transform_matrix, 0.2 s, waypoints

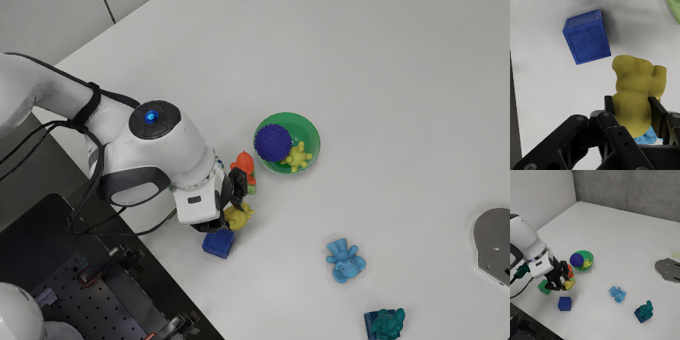R 420 -35 165, 9 -30 -95, 99 15 5, 37. Camera 280 -245 1082, 24 26 -94, 72 -69 0
matrix: -0.132 0.987 0.095 0.420 0.943 0.155 -0.296 -0.035 -0.307 0.050 -0.951 0.165; gripper: 0.037

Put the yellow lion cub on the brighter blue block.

matrix: -0.113 0.989 0.098 0.396 0.796 0.149 -0.587 -0.025 -0.595 0.012 -0.804 0.171; gripper: 0.000
